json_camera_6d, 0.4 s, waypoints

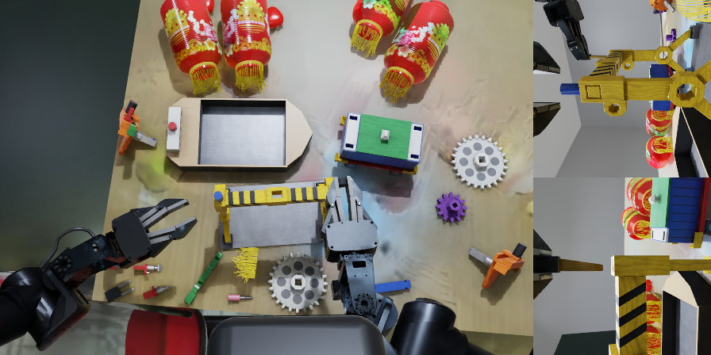R 127 17 899, -7 -88 47, -100 6 -3, 16. L -145 64 948, 90 -43 10, -44 -87 21, 29. Camera 1162, 0 -24 -97
{"right": {"position": [0.127, 0.017, 0.899], "rotation": [0.002, 0.474, 0.881, -0.998, 0.061, -0.031], "gripper": 0.016}, "left": {"position": [-0.145, 0.064, 0.948], "rotation": [0.006, 0.227, 0.974, -0.441, -0.874, 0.206], "gripper": 0.029}}

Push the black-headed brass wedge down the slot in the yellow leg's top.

{"right": {"position": [0.126, 0.020, 0.906], "rotation": [0.005, 0.465, 0.885, -0.998, 0.061, -0.026], "gripper": 0.000}, "left": {"position": [-0.145, 0.064, 0.949], "rotation": [0.007, 0.226, 0.974, -0.441, -0.874, 0.206], "gripper": 0.030}}
